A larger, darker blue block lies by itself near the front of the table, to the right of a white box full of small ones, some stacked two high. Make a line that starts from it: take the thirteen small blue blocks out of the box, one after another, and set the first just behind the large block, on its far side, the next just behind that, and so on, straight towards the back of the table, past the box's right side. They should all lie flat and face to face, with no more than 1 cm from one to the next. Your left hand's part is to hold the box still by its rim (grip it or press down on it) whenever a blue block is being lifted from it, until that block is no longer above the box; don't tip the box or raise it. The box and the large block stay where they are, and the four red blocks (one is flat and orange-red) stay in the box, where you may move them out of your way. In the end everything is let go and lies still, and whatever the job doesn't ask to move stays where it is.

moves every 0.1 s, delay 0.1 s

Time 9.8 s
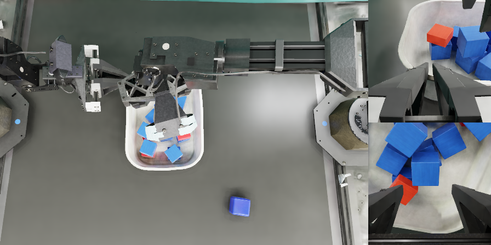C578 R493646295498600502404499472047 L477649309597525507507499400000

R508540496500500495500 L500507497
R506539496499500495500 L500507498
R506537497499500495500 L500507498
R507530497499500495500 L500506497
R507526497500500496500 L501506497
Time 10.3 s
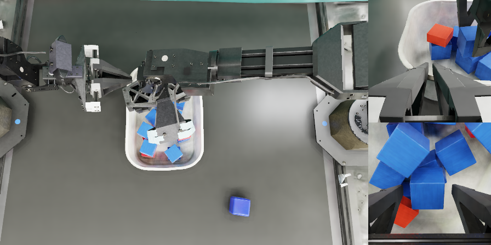C578 R494656295500600502404500472047 L477649309597525507507499400000

R507521496500499496470 L501507497
R507518497500499496471 L500507497
R508516497499499495483 L500506497
R509516497499499495489 L500507497
R507507497499499495489 L500508498
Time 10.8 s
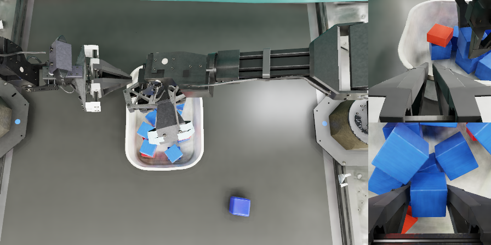C578 R493657295499600502404500473029 L477649309597525507507499400000

R506498497499500495489 L500507498
R505474496499499496490 L500506497
R503452497 L500506497
R508455491500501499490 L500508496
R514468484500502499490 L500507497
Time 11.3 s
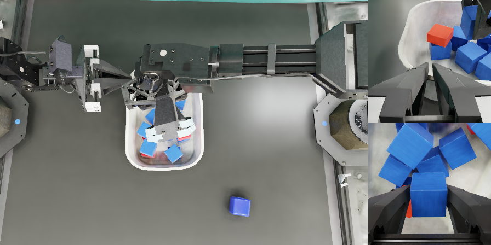C578 R495645295502600502404502474029 L477649309597525507507499400000

R530488467500505499490 L500507498
R546499450500507498490 L500507498
R557504438500508499490 L500507497
R562506433500508499490 L500506497
R565507434500509498490 L500506497
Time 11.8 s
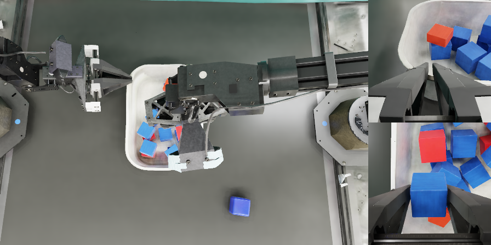C578 R512640276500600502401500488029 L477649309597525507507499400000

R565508435500509498490 L500507497
R564511438500509498490 L500507496
R562513441500508498490 L500507497
R550530455501506497490 L500507497
R537546467501504497490 L500507497
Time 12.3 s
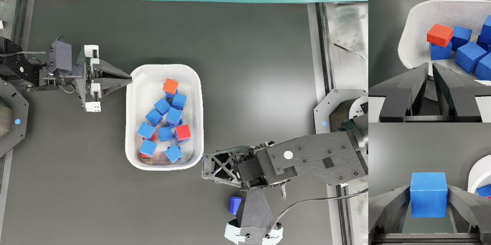C578 R536641250497600501400497504029 L477649309597525507507499400000

R522546482501502496490 L500506497
R514541491502500496490 L500506497
R509529497502500496490 L500507498
R509520499502499495490 L500507498
R509515500503499495490 L500507497
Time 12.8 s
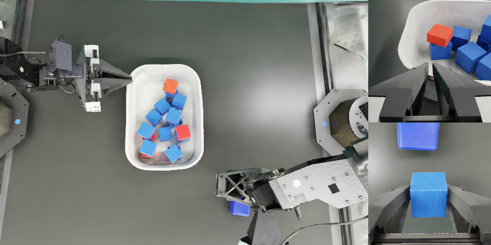C578 R539651245496600500400496507029 L477649309597525507507499400000

R508514500502499495490 L500507497
R509514500502499495490 L500506498
R508513500502499495490 L500506498
R508513500502499495490 L500506497
R508513500502499495490 L500507497
R508513500502499496490 L500507497
R508513500502499496490 L500507498
R508513500502499496490 L500507498
R509513501503498495490 L500507498
R509513501503498495490 L500507498
R510516500504498494490 L500507498
R511519499505499494490 L500506497
R511521499506499493490 L500506497
